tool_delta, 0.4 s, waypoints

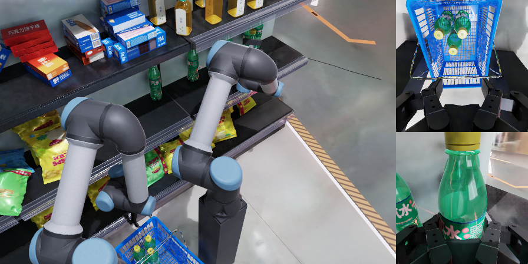R 283 1018 1492, 15 37 92, 99 0 -16, 55. L -248 1366 670, 29 91 -31, 72 0 69, 60. Camera 1801, 0 75 66, 100 0 0

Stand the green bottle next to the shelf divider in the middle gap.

R506540547496500502461 L497502492500500500499
